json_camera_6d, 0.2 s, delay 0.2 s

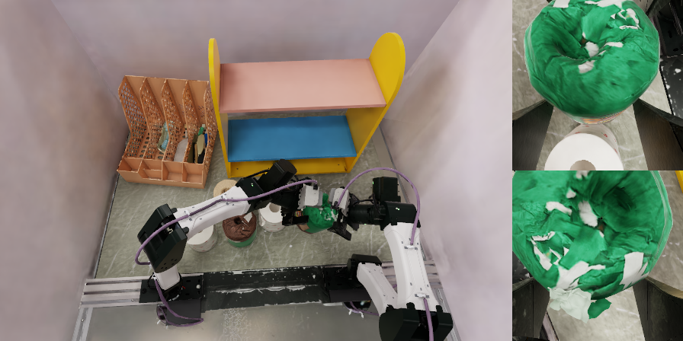R 246 150 868, -70 7 71, 30 -87 40, 81. L 157 126 864, 84 34 43, -17 90 -40, 84. Camera 988, 0 -50 -87
{"right": {"position": [0.246, 0.150, 0.868], "rotation": [-0.642, -0.494, -0.587, 0.305, -0.866, 0.395], "gripper": 0.081}, "left": {"position": [0.157, 0.126, 0.864], "rotation": [0.523, -0.265, -0.810, -0.166, 0.901, -0.402], "gripper": 0.084}}

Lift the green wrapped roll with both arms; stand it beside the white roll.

{"right": {"position": [0.267, 0.134, 0.867], "rotation": [-0.543, -0.555, -0.631, 0.297, -0.829, 0.474], "gripper": 0.080}, "left": {"position": [0.195, 0.120, 0.886], "rotation": [0.531, -0.265, -0.805, -0.327, 0.812, -0.483], "gripper": 0.083}}
